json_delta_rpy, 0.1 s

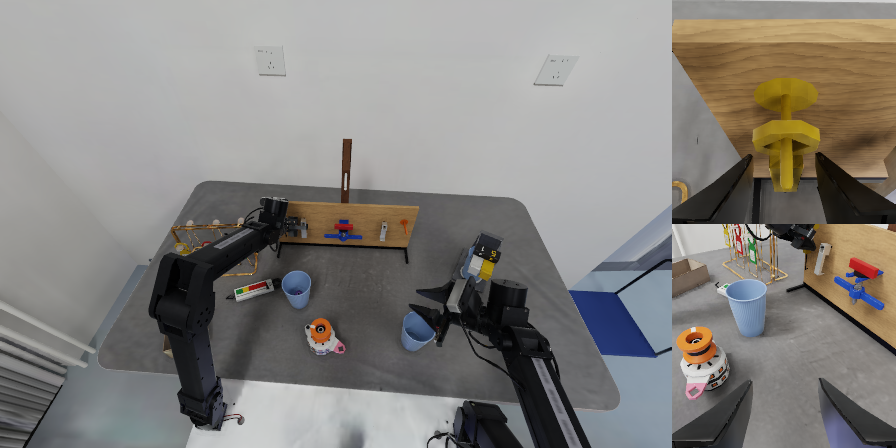R 232 -171 223, 45 80 -38, 87 -49 -1, 39. L 516 210 140, 75 3 -67, 4 -100 0, 38. Camera -101 2 845, 67 4 -75, 7 -100 1

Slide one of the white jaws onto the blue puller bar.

{"right": {"grip": 0.42}, "left": {"position": {"x": -16.0, "y": -3.1, "z": 11.8}, "rotation": {"roll": 0.1, "pitch": -0.1, "yaw": -0.2}}}
